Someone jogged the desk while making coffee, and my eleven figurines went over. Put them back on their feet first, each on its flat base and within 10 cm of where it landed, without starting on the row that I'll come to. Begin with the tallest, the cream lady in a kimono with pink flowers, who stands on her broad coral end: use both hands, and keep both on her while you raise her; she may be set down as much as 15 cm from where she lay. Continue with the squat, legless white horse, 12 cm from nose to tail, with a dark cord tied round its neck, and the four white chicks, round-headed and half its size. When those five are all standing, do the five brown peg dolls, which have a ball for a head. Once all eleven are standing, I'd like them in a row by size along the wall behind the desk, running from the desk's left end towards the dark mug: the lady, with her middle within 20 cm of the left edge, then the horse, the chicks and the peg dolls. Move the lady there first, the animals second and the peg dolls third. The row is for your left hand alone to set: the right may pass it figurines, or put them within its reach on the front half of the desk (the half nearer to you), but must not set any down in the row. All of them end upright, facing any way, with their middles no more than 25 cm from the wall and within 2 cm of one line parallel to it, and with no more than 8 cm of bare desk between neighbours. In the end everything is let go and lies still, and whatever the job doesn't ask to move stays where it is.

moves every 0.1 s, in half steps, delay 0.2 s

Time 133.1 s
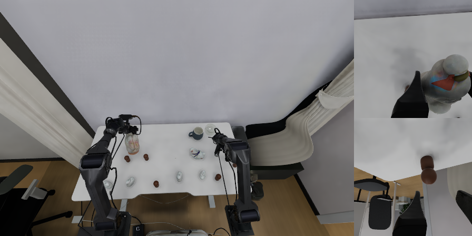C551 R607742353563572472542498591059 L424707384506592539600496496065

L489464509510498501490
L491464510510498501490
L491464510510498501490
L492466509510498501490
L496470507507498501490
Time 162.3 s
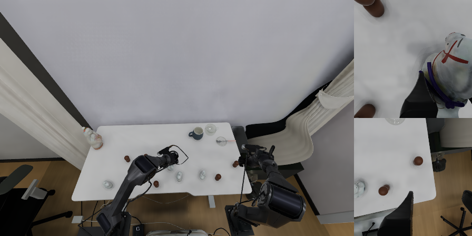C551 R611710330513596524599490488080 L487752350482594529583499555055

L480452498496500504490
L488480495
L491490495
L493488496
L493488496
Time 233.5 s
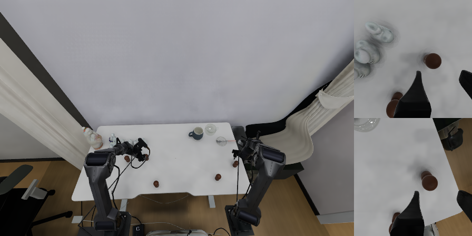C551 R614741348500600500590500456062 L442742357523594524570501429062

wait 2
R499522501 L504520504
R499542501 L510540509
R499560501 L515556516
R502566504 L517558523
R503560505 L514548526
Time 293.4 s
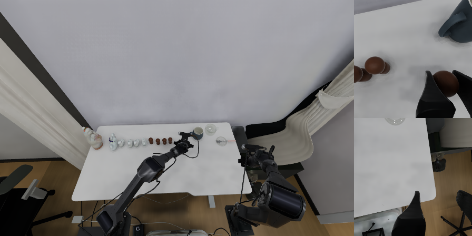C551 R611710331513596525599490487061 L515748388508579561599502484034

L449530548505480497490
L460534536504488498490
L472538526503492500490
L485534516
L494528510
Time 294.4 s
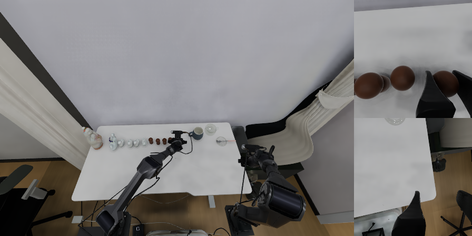C551 R611710331513596525599490487061 L505756397501577564600501496036

L506508500
L501508499
L500508497
L499504499
L498484487
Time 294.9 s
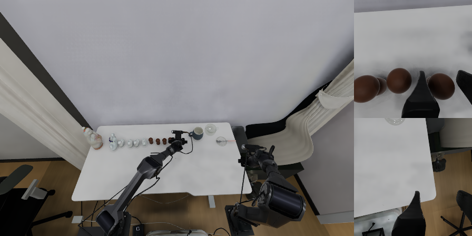C551 R611710331513596525599490487061 L506756397503577564600500495053

L499466477499500501500
L495438461
L497412452
L493400438500498497540
L487402430499500499540
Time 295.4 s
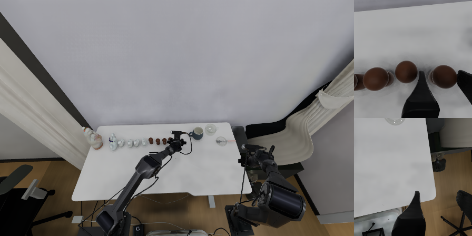C551 R611710331513596525599490487061 L503750392501578563600503495053

L476408425499500499532
L470414423500500500513
L467418423
L464418423
L469426430504500496500
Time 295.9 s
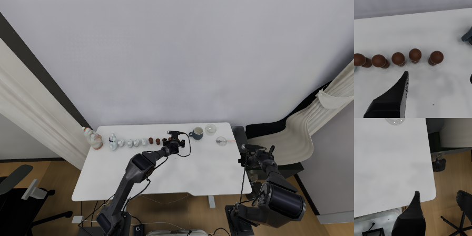C551 R611710331513596525599490487061 L497732378500578562600503495099

L471434437504500496500
L485458460
L496476478
L502490489
L502494491
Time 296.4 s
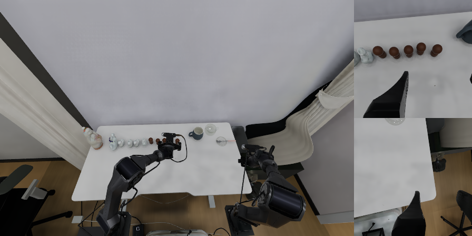C551 R611710331513596525599490487061 L492721368502577564600502495099

L502494494
L502494494
L502494494
L501498496
hold
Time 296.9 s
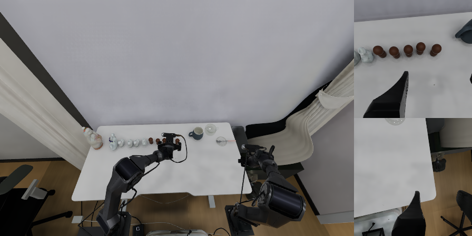C551 R611710331513596525599490487061 L492720368502577564600501495099

hold
hold
hold
hold
hold
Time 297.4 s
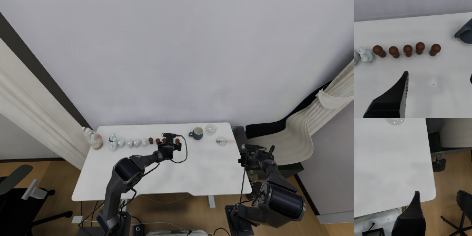C551 R611710331513596525599490487061 L492720367502577564600501495099

hold
hold
hold
hold
hold
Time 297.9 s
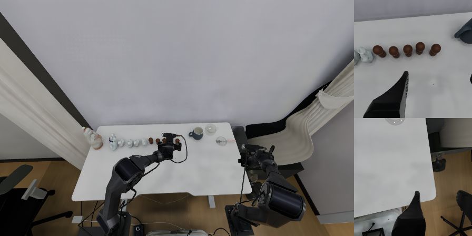C551 R611710331513596525599490487061 L492720367502577564600501495099

hold
hold
hold
hold
hold
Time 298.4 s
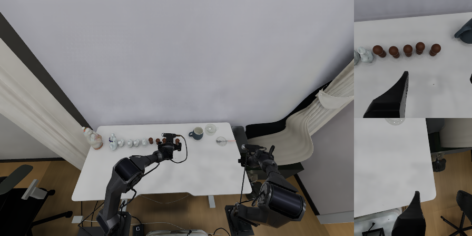C551 R611710331513596525599490487061 L492720367502577564600501495099

done
